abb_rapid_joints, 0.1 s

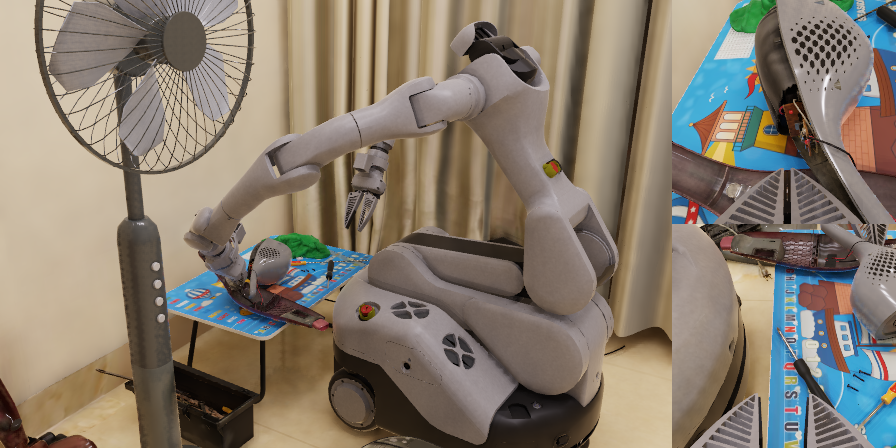R joints 37 -66 -115 -98 40 -2 51, 448 -124 143, -6 61 -79, 100 10 0, 35. L joints -17 52 114 -54 -52 -24 -41, 589 223 51, 30 -64 -71, -95 -27 -17, 1. Camera -689 1515 875, 56 -76 -34, -81 -59 0
T_ROB_R: MoveAbsJ [36.6,-66.1,-115.3,-98.0,40.1,-2.5,51.2], vmax, fine, tool0;
T_ROB_R: g_MoveTo 34.6;
T_ROB_L: MoveAbsJ [-17.4,52.0,113.5,-54.4,-52.0,-23.6,-40.7], vmax, fine, tool0;
T_ROB_L: g_MoveTo 1.4;

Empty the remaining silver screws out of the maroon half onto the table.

T_ROB_R: g_MoveTo 35.6;
T_ROB_L: MoveAbsJ [-17.5,52.1,113.3,-54.7,-52.2,-23.7,-40.6], vmax, fine, tool0;
T_ROB_L: g_MoveTo 0.0;
